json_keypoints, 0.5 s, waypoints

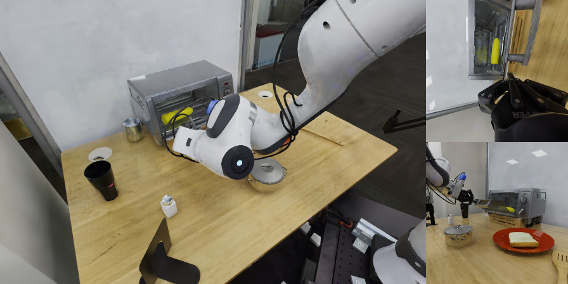R 686 -3 155, 75 -47 -47, -49 9 -87, 0. Camera 324 431 615, 39 -65 -65, -86 -51 0
{"arm": {"points": [596.6, 53.6, 211.3, 691.2, -4.0, 164.2, 681.5, -2.3, 146.8]}}

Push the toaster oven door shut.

{"arm": {"points": [660.8, 27.4, 257.1, 761.8, -32.3, 230.0, 751.7, -38.8, 213.9]}}
